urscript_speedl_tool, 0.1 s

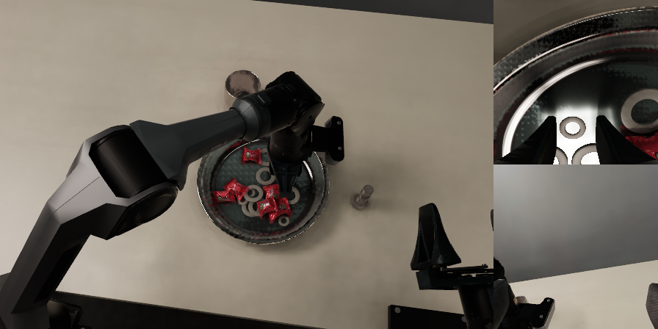R 261 492 160, -7 -4 100, 95 31 8, 100. L 68 727 331, 0 100 0, -7 0 -100, 28. Camera 741, 0 91 42, 100 0 0

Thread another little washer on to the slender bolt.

speedl(in_tool([0.000, 0.000, 0.000, 0.00, 0.00, 0.00]), a=5) # right
rq_move(0) # right
speedl(in_tool([0.000, 0.000, 0.000, 0.00, 0.00, 0.00]), a=5) # left
rq_move(187) # left
